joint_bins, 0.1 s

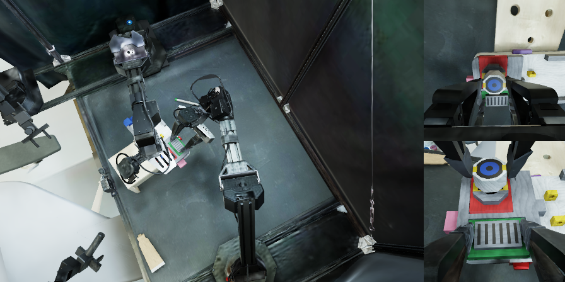R joints -18 39 -28 54 113 -117, -27 -16 174, -85 -25 -46, -28 96 -1, 43. L joints -10 39 -54 0 107 64, -81 -37 193, 1 4 -100, -26 96 4, 32. Camera -40 -298 1037, 13 27 -95, 90 -44 0

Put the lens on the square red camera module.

128 128 128 128 128 128 0 128 128 128 127 128 128 0
